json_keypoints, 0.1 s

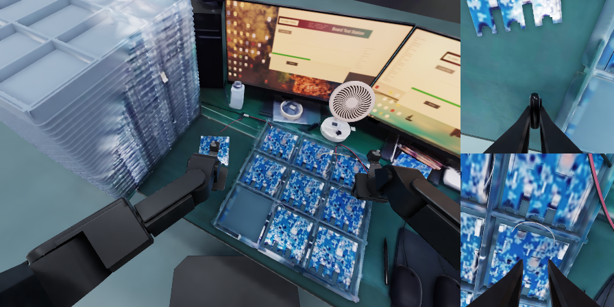R 436 -371 73, 15 -2 -99, -16 -99 0, 28. L 469 85 62, 14 -3 -99, -18 -98 0, 10. Base. Camera 216 25 677, 51 0 -86, 1 -100 0
{"right": {"points": [418.0, -368.3, 191.2, 439.7, -347.4, 72.6, 431.7, -394.9, 72.6]}, "left": {"points": [452.3, 88.2, 180.6, 466.6, 70.1, 61.9, 471.9, 99.7, 61.9]}, "base": [0.0, 0.0, 0.000]}

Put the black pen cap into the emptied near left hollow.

{"right": {"points": [418.0, -368.2, 191.2, 439.7, -347.1, 72.6, 431.7, -395.0, 72.5]}, "left": {"points": [452.2, 88.2, 180.5, 467.3, 75.1, 61.8, 470.8, 94.7, 61.7]}, "base": [-9.6, 0.3, -0.019]}
